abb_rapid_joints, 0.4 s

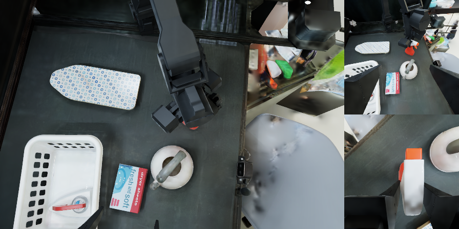R joints 5 98 75 -55 -6 -24, -157 -139 108, -17 14 -98, 67 74 -1, 26. L joints 0 73 86 -53 -1 -1, -60 107 335, -12 -76 -64, -99 15 0, 86. Camera -129 27 745, 3 -23 -97, -100 -8 -1
T_ROB_R: MoveAbsJ [4.9,98.4,74.7,-55.2,-5.7,-23.6], vmax, fine, tool0;
T_ROB_R: g_MoveTo 26.4;
T_ROB_L: MoveAbsJ [-0.4,73.2,86.0,-52.9,-1.1,-1.1], vmax, fine, tool0;
T_ROB_L: g_MoveTo 86.0;

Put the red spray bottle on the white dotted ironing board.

T_ROB_R: MoveAbsJ [3.4,96.2,82.1,-64.9,-5.9,-25.0], vmax, fine, tool0;
T_ROB_R: g_MoveTo 11.8;
